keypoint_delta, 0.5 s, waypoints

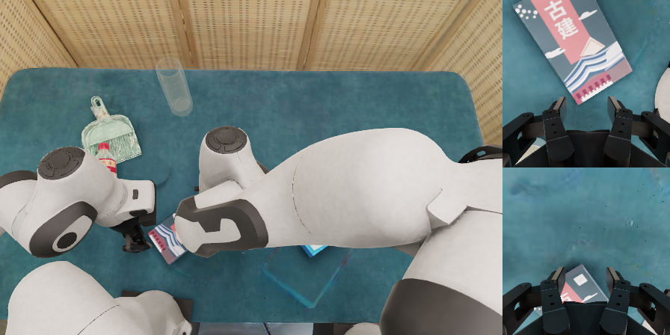R -78 825 179, -12 97 -21, 14 -20 -97, 50. L -246 820 151, 15 98 -16, 14 -18 -97, 50. Camera 871, 1 93 36, 100 -1 0

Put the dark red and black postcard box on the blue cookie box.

R503520507498499493498501503 L490524506496500501496500491
